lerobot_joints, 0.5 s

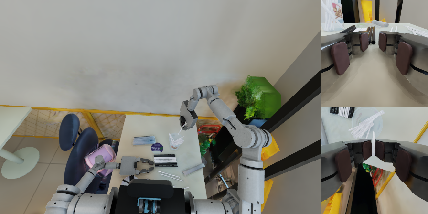R joints 34 88 118 46 -26 76 -96, 590 -216 326, 14 1 -99, 91 39 13, 19. L joints -82 -75 109 -93 -99 65 99, 358 17 20, 8 -99 -12, -100 -8 -4, 33. Camera -53 -19 1335, 64 0 -77, 4 -100 3
{"right_j1.pos": 34.3, "right_j2.pos": 87.8, "right_j3.pos": 118.1, "right_j4.pos": 45.5, "right_j5.pos": -26.0, "right_j6.pos": 75.6, "right_j7.pos": -96.3, "right_grip.pos": 19, "left_j1.pos": -81.7, "left_j2.pos": -74.5, "left_j3.pos": 109.1, "left_j4.pos": -92.7, "left_j5.pos": -98.8, "left_j6.pos": 65.4, "left_j7.pos": 98.9, "left_grip.pos": 32}

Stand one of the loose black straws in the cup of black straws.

{"right_j1.pos": 32.5, "right_j2.pos": 89.0, "right_j3.pos": 117.1, "right_j4.pos": 46.9, "right_j5.pos": -26.6, "right_j6.pos": 72.9, "right_j7.pos": -95.0, "right_grip.pos": 18, "left_j1.pos": -81.6, "left_j2.pos": -74.8, "left_j3.pos": 109.4, "left_j4.pos": -92.8, "left_j5.pos": -98.4, "left_j6.pos": 64.9, "left_j7.pos": 98.6, "left_grip.pos": 29}
